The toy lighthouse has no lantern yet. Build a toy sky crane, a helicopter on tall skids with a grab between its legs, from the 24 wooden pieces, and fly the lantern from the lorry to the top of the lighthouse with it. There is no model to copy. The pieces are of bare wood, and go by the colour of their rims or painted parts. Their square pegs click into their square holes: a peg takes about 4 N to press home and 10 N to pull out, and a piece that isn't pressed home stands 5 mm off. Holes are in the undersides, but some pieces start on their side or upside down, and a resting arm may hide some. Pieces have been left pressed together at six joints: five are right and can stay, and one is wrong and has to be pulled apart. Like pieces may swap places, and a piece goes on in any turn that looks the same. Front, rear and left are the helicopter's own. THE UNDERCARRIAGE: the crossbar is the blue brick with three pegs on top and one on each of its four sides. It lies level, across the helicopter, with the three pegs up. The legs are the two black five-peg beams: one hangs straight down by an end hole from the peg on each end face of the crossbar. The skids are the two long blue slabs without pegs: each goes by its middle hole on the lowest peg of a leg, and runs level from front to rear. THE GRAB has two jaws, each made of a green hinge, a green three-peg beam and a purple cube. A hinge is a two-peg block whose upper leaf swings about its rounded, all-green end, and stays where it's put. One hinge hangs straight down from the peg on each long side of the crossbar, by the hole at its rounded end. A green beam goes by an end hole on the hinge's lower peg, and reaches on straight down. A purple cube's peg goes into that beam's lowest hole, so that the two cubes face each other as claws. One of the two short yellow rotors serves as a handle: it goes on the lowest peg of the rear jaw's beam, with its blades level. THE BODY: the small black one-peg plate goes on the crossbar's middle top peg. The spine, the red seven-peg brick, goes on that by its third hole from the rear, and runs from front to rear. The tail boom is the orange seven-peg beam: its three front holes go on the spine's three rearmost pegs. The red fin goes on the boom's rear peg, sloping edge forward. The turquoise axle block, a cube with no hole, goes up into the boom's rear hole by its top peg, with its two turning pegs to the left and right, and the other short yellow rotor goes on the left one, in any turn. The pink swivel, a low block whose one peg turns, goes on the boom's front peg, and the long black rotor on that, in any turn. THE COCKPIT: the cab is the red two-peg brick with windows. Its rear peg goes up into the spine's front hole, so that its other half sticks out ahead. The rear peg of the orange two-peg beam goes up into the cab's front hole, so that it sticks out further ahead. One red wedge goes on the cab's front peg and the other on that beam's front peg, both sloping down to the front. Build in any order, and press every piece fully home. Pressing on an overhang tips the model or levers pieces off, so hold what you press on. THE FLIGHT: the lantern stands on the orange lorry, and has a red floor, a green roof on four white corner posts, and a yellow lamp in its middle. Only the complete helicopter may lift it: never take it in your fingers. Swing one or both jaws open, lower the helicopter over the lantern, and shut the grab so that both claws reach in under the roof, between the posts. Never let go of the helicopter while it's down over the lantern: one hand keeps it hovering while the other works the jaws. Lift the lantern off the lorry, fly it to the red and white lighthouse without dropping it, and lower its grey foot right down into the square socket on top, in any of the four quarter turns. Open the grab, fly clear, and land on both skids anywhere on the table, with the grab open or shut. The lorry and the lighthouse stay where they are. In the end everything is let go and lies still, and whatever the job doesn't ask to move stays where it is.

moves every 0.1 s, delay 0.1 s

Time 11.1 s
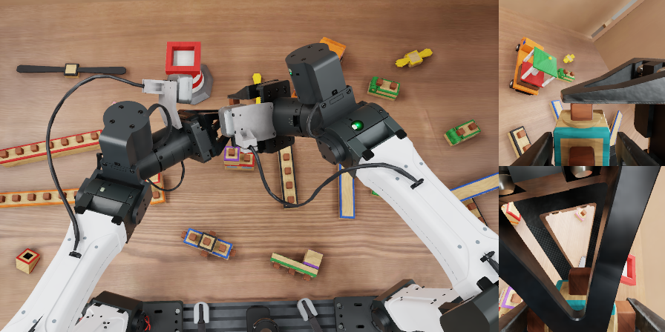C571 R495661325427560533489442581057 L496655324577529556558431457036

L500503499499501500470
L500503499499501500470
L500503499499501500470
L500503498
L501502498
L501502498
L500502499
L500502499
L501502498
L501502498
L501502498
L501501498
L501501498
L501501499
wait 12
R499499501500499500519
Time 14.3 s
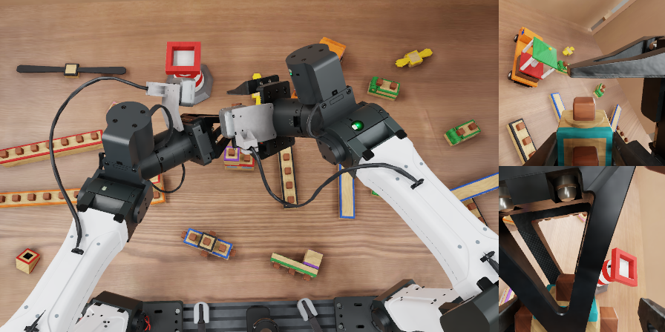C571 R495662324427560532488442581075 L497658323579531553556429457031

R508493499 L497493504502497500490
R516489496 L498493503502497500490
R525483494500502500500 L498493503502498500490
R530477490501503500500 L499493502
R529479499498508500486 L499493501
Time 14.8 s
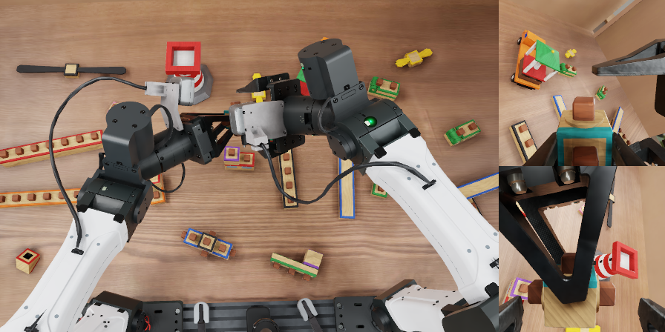C571 R501659323428562532489444582075 L496658324578531555557430458031

R527486509494513500486 L500494501
R526504527487523499493 L500494501
R527518540481531498500 L500495501
R529532551476539498500 L500495501
R533540555474544498500 L500496501
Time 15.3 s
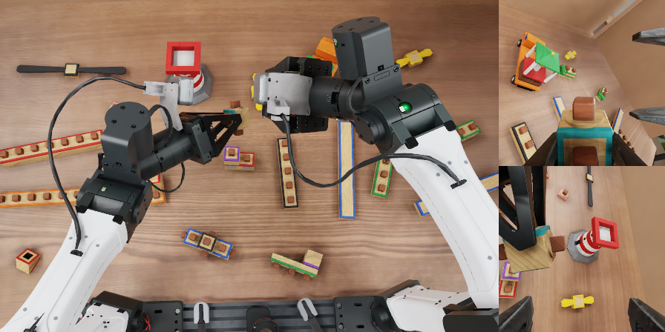C571 R510653332435564541508451587062 L496657324578530555558430457031

R537540553475547499500 L500498500
R541538552477549499500
R545538550479550500500
R547539548481551501500
R550540545483552501500
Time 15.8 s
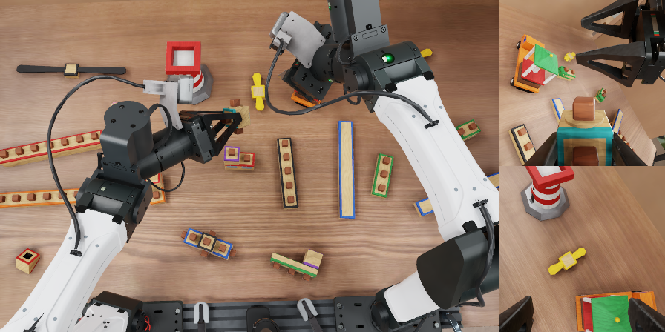C571 R521664354461577551555475580062 L496656324578530555558431457031

R552540542485552501500
R554541539488553501500
R557541536490553500500
R559542533492554500500
R561541530494554500500
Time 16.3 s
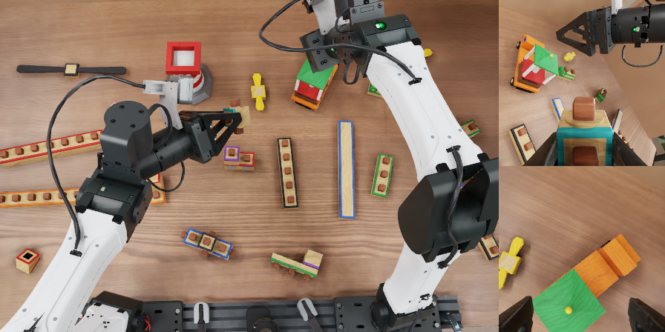C571 R537676372490584553592488536062 L496656324578530555558431457031

R563542526497554499500
R564541523499554499500
R565541519501554498500
R566541516503554497500
R567541511506554495500
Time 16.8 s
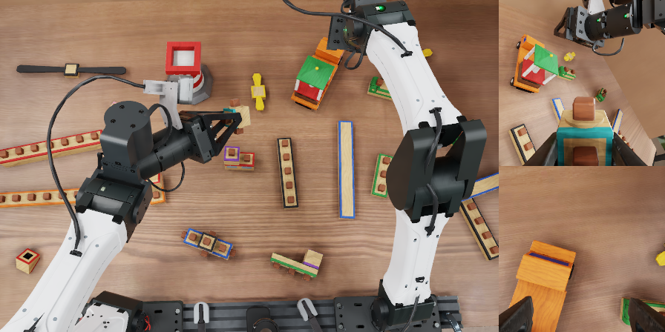C571 R558690386520586548596491475062 L496656324578530555558431457031

R568540508508553494500
R567539503510552492500
R566537500512551491500
R560533495512546490500
R554530493512541490500
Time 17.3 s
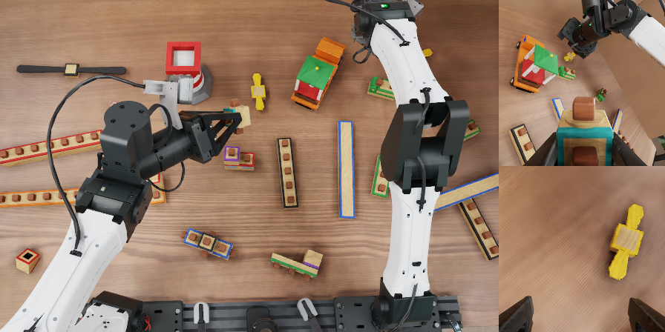C571 R581704393548580536564495423062 L496656324578530555558431457031

R538520492508528491500
R524511492505518492500
R513506492502510493500
R509505493500506494500
R508506493498505494500
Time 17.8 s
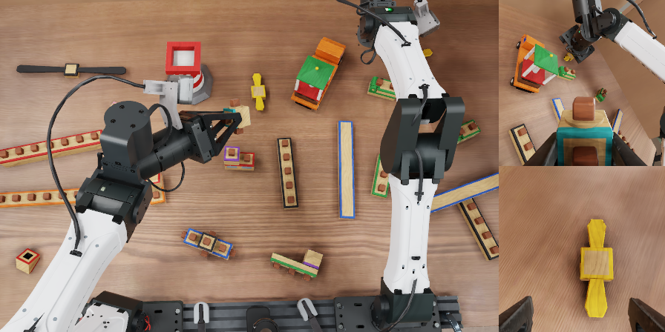C571 R591708393559575529541502409062 L496656324578530555557431457031

R507507493498504494500
R506507494498503495500
R504508495497502496500
R502509495497501498500
R501508496
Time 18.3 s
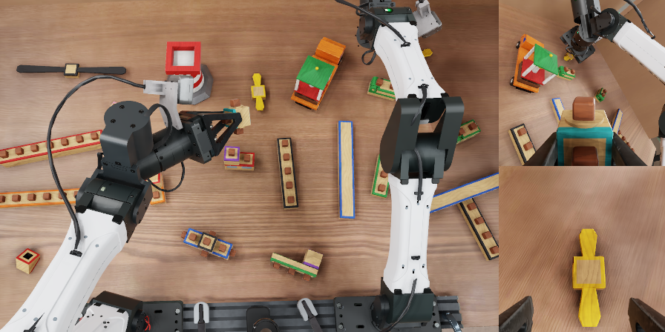C571 R594708392564572527538501407062 L496656324578530555557430457031

R500504497
R499502498
R499502498
R499502498
R500502499
